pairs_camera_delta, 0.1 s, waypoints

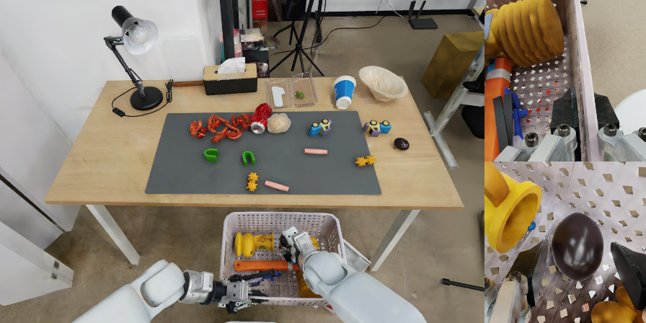R 152 268 998, -15 2 99, 87 -47 14, 53. L 64 377 823, 85 31 43, -4 84 -54, 4. Camera 863, -5 -62 -78

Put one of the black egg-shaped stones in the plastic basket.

R: position x=+0 y=+1 z=+0 rotation rx=+0.1 ry=-0.4 rz=-0.4 grip=+5 | L: position x=+0 y=+0 z=+0 rotation rx=+0.0 ry=+0.0 rz=-0.1 grip=-4
